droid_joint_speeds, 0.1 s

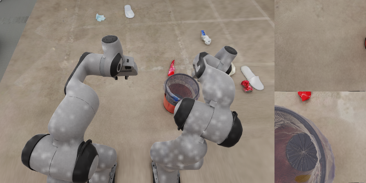R joints -9 -3 -20 -123 7 120 12, 466 -450 338, 4 11 -99, 1 -99 -11, 47. L joints -8 -25 -6 -131 -8 107 33, 406 78 443, 0 -10 -100, -1 -100 10, 46. Camera -140 -13 1188, 52 0 -85, 1 -100 1

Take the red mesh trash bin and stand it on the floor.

[0.01, -0.02, 0.01, -0.02, -0.06, 0.03, 0.02, 0.40, 0.00, 0.00, 0.00, 0.00, 0.00, 0.00, 0.00, 0.40]
